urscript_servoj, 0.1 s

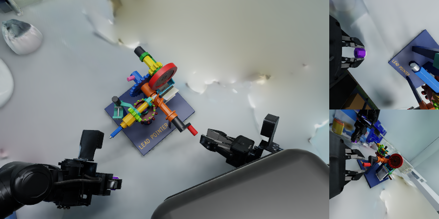R joints 44 -47 27 -121 -60 -12 3, 226 -115 136, 72 61 -34, 25 -68 -69, 36. L joints -75 63 -119 -120 117 39 31, 207 187 99, -12 -25 -96, -44 -85 28, 31. Camera 164 42 907, 23 -9 -97, -36 -93 0
servoj([0.7646, -0.8181, 0.4631, -2.1112, -1.0388, -0.2049, 0.0496]) # right
rq_move(168) # right
servoj([-1.3126, 1.0910, -2.0843, -2.1022, 2.0425, 0.6795, 0.5366]) # left
rq_move(181) # left

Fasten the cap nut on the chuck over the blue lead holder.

rq_move(170) # right
servoj([-1.3272, 1.0245, -2.0857, -1.9946, 2.2316, 0.7203, 0.6344]) # left
rq_move(240) # left
